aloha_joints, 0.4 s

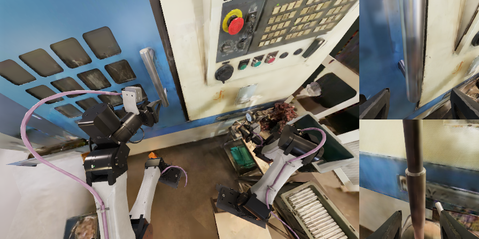R joints -18 155 53 74 -69 -25, 414 -178 109, 59 79 -17, 80 -60 -2, 36. L joints 24 37 62 -46 27 2, 228 231 551, 95 -6 -32, -2 -99 13, 59. Camera 55 -6 890, 35 29 -89, 33 -93 -17
[0.424, 0.650, 1.088, -0.801, 0.463, 0.032, 0.66, -0.307, 2.701, 0.918, 1.299, -1.198, -0.439, 0.41]

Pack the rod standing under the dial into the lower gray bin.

[0.424, 0.650, 1.088, -0.801, 0.463, 0.032, 0.67, -0.307, 2.701, 0.917, 1.300, -1.198, -0.438, 0.00]
